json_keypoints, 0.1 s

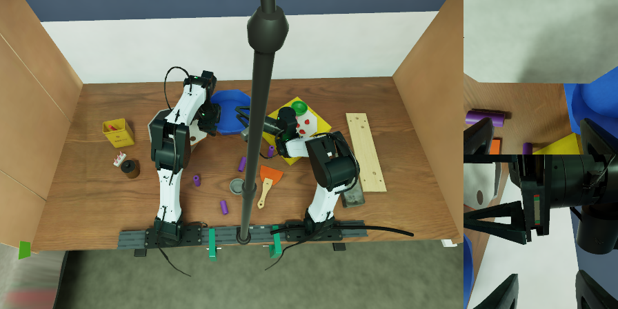R 396 -2 214, 50 86 -3, 1 2 100, 39. L 400 96 125, -2 -21 -98, 98 -21 2, 62. Camera -189 46 992, 47 -1 -88, -4 -100 0
{"right": {"points": [335.6, -105.2, 217.2, 395.4, -2.2, 184.7, 396.3, -0.8, 243.3]}, "left": {"points": [402.7, 121.2, 241.8, 440.0, 87.6, 125.4, 360.1, 104.3, 123.6]}}

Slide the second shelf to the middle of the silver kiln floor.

{"right": {"points": [335.7, -105.3, 217.2, 395.5, -2.3, 184.1, 396.3, -0.9, 243.8]}, "left": {"points": [401.2, 123.0, 231.3, 435.6, 92.8, 113.2, 355.8, 109.4, 113.8]}}
